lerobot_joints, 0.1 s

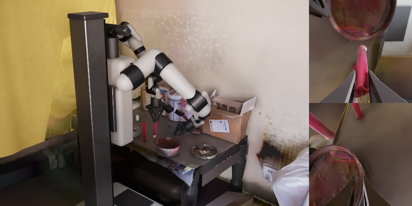R joints -25 48 -50 -91 14 7 -69, 351 -88 79, -32 69 -65, 94 13 -33, 11. L joints -99 3 -117 -99 83 36 -5, 278 -11 170, 0 1 -100, -100 1 0, 18. Camera -1063 -1122 905, 72 60 -34, 64 -77 0
{"right_j1.pos": -25.1, "right_j2.pos": 47.7, "right_j3.pos": -49.7, "right_j4.pos": -91.1, "right_j5.pos": 14.0, "right_j6.pos": 7.5, "right_j7.pos": -69.1, "right_grip.pos": 13, "left_j1.pos": -99.0, "left_j2.pos": 2.7, "left_j3.pos": -117.3, "left_j4.pos": -99.1, "left_j5.pos": 83.3, "left_j6.pos": 36.3, "left_j7.pos": -5.0, "left_grip.pos": 20}

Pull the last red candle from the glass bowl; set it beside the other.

{"right_j1.pos": -26.4, "right_j2.pos": 48.6, "right_j3.pos": -49.5, "right_j4.pos": -92.9, "right_j5.pos": 17.6, "right_j6.pos": 10.4, "right_j7.pos": -69.5, "right_grip.pos": 13, "left_j1.pos": -96.4, "left_j2.pos": 6.5, "left_j3.pos": -117.2, "left_j4.pos": -99.3, "left_j5.pos": 78.3, "left_j6.pos": 37.1, "left_j7.pos": -5.4, "left_grip.pos": 0}
